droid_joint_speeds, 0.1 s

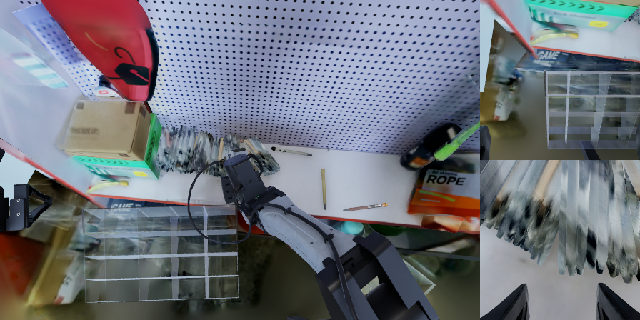R joints 29 102 57 -4 6 14, 401 -31 58, 62 22 -76, 25 -97 -7, 49. L joints 34 84 103 -87 15 31, 266 358 297, 45 -1 -89, 0 -100 1, 98. Camera 108 -30 706, 48 -2 -88, -5 -100 0

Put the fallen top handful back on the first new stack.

[0.02, 0.02, -0.03, 0.08, 0.04, -0.01, 0.50, 0.00, 0.00, 0.00, 0.00, 0.00, 0.00, 0.00]
